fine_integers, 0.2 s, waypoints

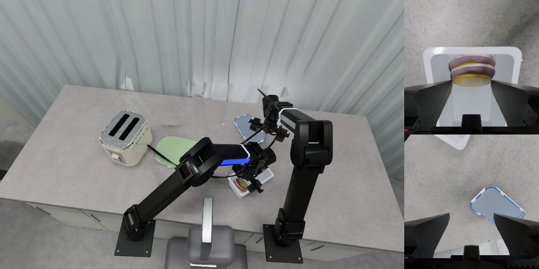R 426 -248 136, 23 -11 -97, 44 90 0, 73. L 229 -148 52, 1 0 -100, 83 56 1, 57. Camera -169 36 984, 57 0 -82, 4 -100 2
42621,-24765,13560,6469,28117,-840,7350,22944,-14838,5176,14660,27724,99,5662

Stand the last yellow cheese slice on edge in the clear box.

42615,-24767,13561,6465,28112,-847,7376,23048,-14937,4969,14691,27741,70,4124
